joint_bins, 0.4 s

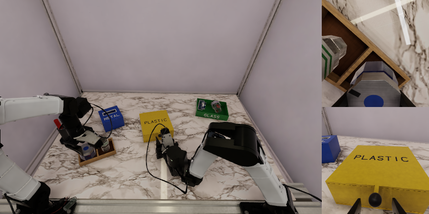R joints 68 132 50 74 46 6, 299 -8 54, 93 35 -10, 35 -94 0, 40. L joints -13 91 57 -61 7 97, 231 327 59, -9 -11 -99, -94 34 5, 58. Camera -163 4 643, 76 -1 -65, 0 -100 2

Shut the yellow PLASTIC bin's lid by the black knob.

133 125 121 129 132 130 108 128 128 128 128 128 128 46
